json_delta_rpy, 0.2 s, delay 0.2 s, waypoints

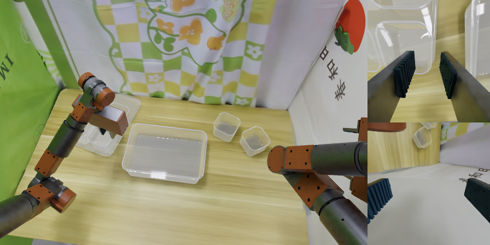R 383 -363 378, 56 0 -83, 83 0 56, 88. L 514 294 103, 3 5 -100, -26 -96 -6, 30. Camera 67 -24 953, 52 6 -85, 12 -99 0

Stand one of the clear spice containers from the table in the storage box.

{"right": {"position": {"x": -0.1, "y": 0.3, "z": 0.0}}, "left": {"position": {"x": -0.3, "y": 0.7, "z": 22.8}, "rotation": {"roll": 0.0, "pitch": 0.5, "yaw": 0.6}}}
